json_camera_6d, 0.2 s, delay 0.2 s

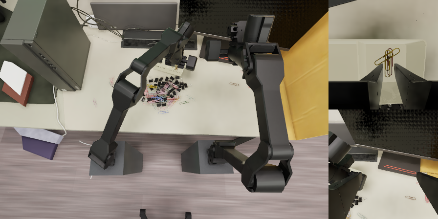R 222 -218 608, -1 -50 86, 100 -1 1, 86. L 59 -214 855, 12 14 98, 95 27 -15, 17. Camera 772, 1 -32 -95
{"right": {"position": [0.222, -0.218, 0.608], "rotation": [-0.001, -0.863, -0.505, 1.000, -0.006, 0.007], "gripper": 0.086}, "left": {"position": [0.059, -0.214, 0.855], "rotation": [0.289, -0.952, 0.097, 0.950, 0.273, -0.151], "gripper": 0.017}}

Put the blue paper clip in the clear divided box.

{"right": {"position": [0.222, -0.218, 0.608], "rotation": [-0.001, -0.862, -0.506, 1.000, -0.005, 0.007], "gripper": 0.086}, "left": {"position": [0.060, -0.225, 0.820], "rotation": [0.295, -0.951, 0.097, 0.948, 0.279, -0.151], "gripper": 0.017}}
